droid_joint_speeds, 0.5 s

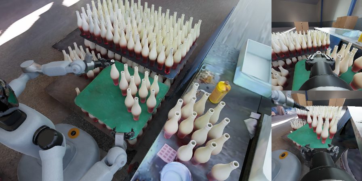R joints -145 50 111 123 57 -30 -46, 296 -445 199, 74 31 -59, 38 -93 -1, 102. L joints -18 -74 47 -86 -101 27 -50, 706 -137 295, 82 -38 -42, -42 -91 0, 27. Camera -108 -730 1271, 53 26 -81, 43 -90 0

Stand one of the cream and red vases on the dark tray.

[0.00, 0.00, 0.00, 0.00, 0.00, 0.00, 0.00, 0.00, -0.03, 0.42, 0.01, -0.31, -0.14, -0.05, -0.13, 1.00]
